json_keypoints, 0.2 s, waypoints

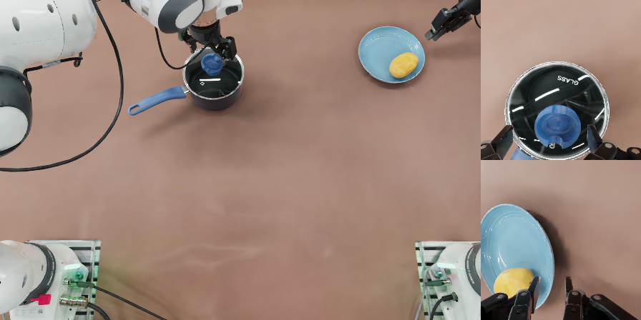R 667 -531 67, -19 45 -87, 29 -82 -49, 30. L 540 122 157, -1 0 -100, -40 -92 1, 85. Camera -47 34 1049, 32 1 -95, 0 -100 -1
{"right": {"points": [690.2, -584.7, 172.0, 660.0, -510.4, 79.3, 674.7, -551.6, 55.0]}, "left": {"points": [541.5, 122.8, 277.2, 519.2, 74.1, 157.7, 561.6, 170.5, 156.8]}}

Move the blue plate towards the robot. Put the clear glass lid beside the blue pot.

{"right": {"points": [695.1, -582.3, 174.7, 666.5, -505.6, 83.5, 681.4, -545.9, 58.5]}, "left": {"points": [542.9, 120.5, 276.9, 521.8, 72.9, 156.7, 564.0, 169.4, 157.1]}}
